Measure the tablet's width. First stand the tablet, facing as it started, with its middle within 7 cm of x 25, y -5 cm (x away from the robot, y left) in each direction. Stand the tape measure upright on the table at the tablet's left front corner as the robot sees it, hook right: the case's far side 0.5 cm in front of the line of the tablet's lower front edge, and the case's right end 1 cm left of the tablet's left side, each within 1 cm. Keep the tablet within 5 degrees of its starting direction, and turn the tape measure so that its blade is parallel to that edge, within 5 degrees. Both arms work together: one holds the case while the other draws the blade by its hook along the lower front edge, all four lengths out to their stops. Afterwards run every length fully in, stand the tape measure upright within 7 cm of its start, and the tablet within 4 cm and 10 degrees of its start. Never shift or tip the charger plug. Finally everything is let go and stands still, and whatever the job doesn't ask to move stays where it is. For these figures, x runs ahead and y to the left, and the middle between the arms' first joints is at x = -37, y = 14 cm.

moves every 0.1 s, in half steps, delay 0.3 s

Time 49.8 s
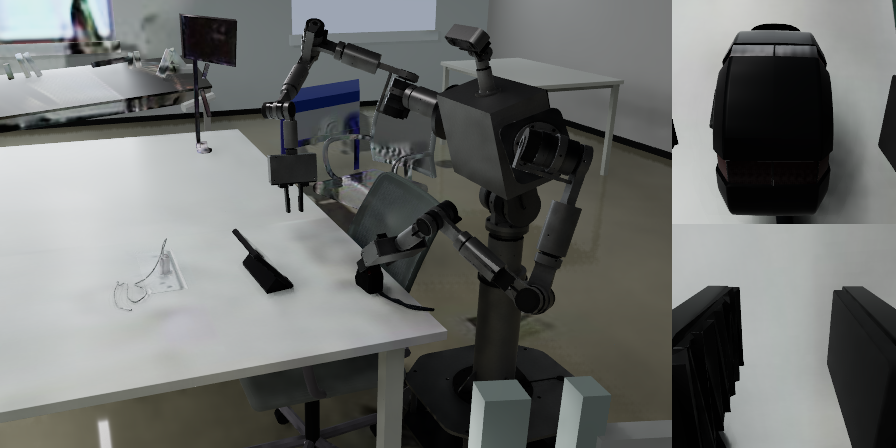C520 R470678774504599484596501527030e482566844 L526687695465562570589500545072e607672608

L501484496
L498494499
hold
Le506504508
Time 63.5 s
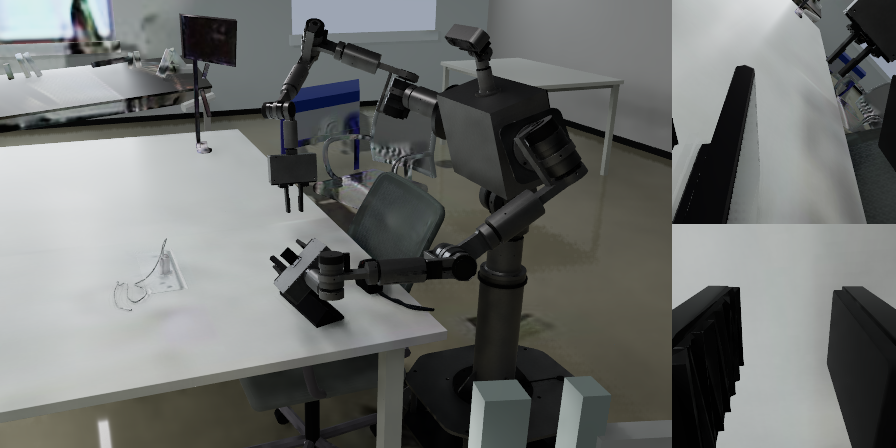C520 R470678774504599484596501527030e482566844 L472667657466513593566433534072e566650603

hold
hold
hold
hold
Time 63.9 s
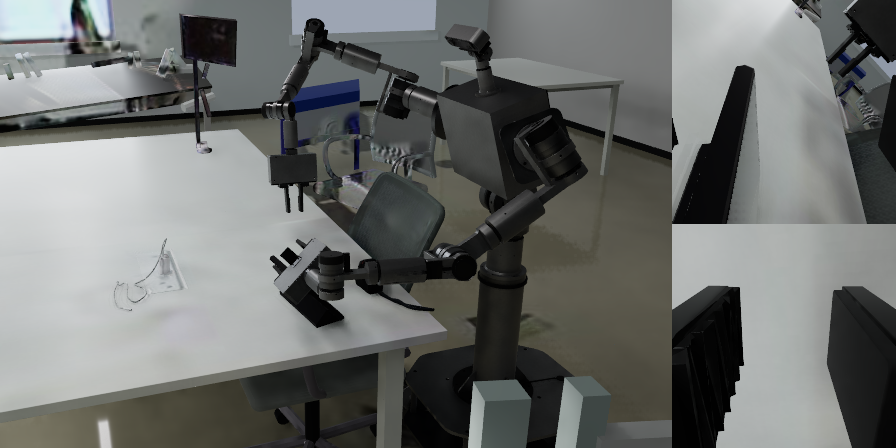C520 R470678774504599484596501527030e482566844 L472667657466513593566433534072e566650603

done
